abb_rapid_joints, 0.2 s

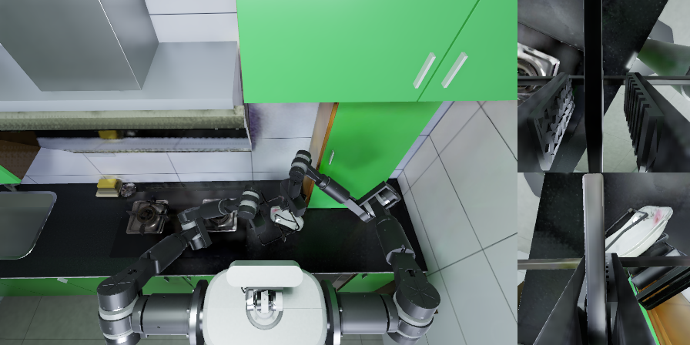R joints -24 84 38 -92 62 123 -46, 435 -122 343, 0 0 -100, 91 42 0, 5. L joints -138 -107 158 -106 -52 129 -36, 360 38 352, 0 1 -100, -91 -42 0, 31. Camera -94 2 1419, 56 1 -83, 0 -100 -2
T_ROB_R: MoveAbsJ [-23.8,84.1,38.3,-91.7,62.2,123.0,-46.0], vmax, fine, tool0;
T_ROB_R: g_MoveTo 5.2;
T_ROB_L: MoveAbsJ [-138.1,-107.1,158.1,-106.2,-51.8,128.7,-36.3], vmax, fine, tool0;
T_ROB_L: g_MoveTo 30.6;

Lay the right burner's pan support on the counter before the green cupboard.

T_ROB_R: g_MoveTo 0.0;
T_ROB_L: MoveAbsJ [-139.2,-107.6,156.6,-106.5,-53.2,130.0,-36.8], vmax, fine, tool0;
T_ROB_L: g_MoveTo 40.3;
